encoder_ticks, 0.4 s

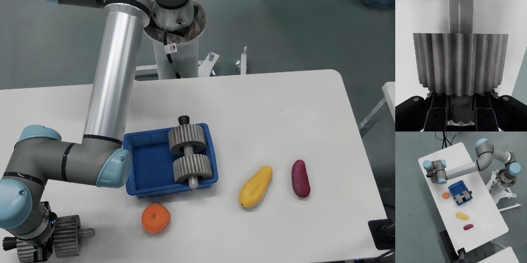R joints 105 -142 -53 -74 85 -107, 835 57 69, 4 -8 -100, 85 53 -1, 25. Camera 850 440 966, -42 -17 -89, -39 92 1
3241,437,1445,1210,3014,831,25

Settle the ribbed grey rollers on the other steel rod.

3226,435,1499,1150,3059,819,0
